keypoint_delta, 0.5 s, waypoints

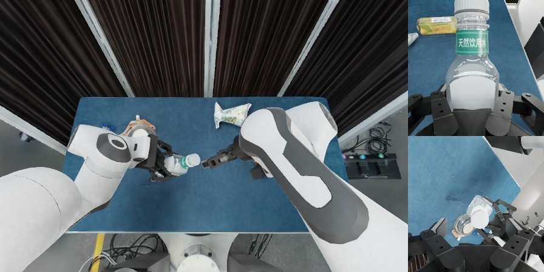R 35 632 205, -66 75 -2, -61 -55 -57, 85. L -92 747 215, 71 70 -2, -2 0 -100, 56. Camera 913, 1 92 40, 100 -1 0

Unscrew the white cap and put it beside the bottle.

R478523501490496501486484519 L500500500501500540499500460
